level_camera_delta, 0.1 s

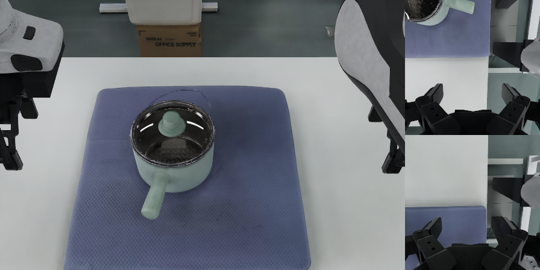R 252 527 419, 0 100 -1, -2 -1 -100, 85. L -252 526 424, -2 100 -1, -1 -1 -100, 85. Camera 839, 0 77 63, 100 0 0

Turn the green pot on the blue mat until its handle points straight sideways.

L527505504500479500500
